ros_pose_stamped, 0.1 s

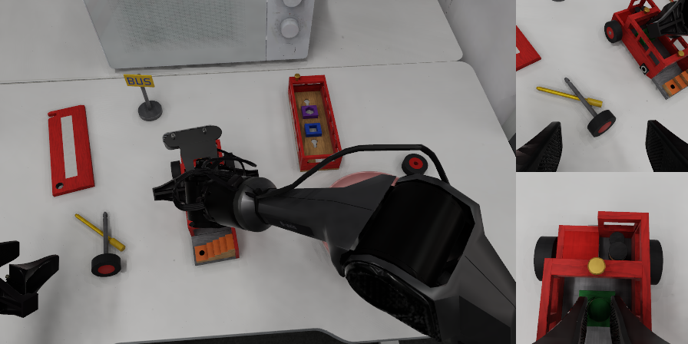R 382 9 72, 60 10 -80, 14 -99 -2, 15. L 216 224 178, 63 -40 -67, -42 -90 15, 59. Camera 0 -54 693, 53 -4 -85, -7 -100 0
right_pose: {position: {x: 0.3821, y: 0.0087, z: 0.0724}, orientation: {x: -0.946, y: -0.064, z: -0.317, w: 0.029}}
right_gripper: {position: 0.0155}
left_pose: {position: {x: 0.2158, y: 0.2242, z: 0.1780}, orientation: {x: 0.897, y: -0.170, z: 0.379, w: 0.153}}
left_gripper: {position: 0.0589}

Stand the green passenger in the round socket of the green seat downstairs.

right_pose: {position: {x: 0.3779, y: 0.0061, z: 0.0692}, orientation: {x: -0.946, y: -0.064, z: -0.319, w: 0.015}}
right_gripper: {position: 0.0100}
left_pose: {position: {x: 0.2160, y: 0.2241, z: 0.1782}, orientation: {x: 0.897, y: -0.170, z: 0.379, w: 0.154}}
left_gripper: {position: 0.0600}
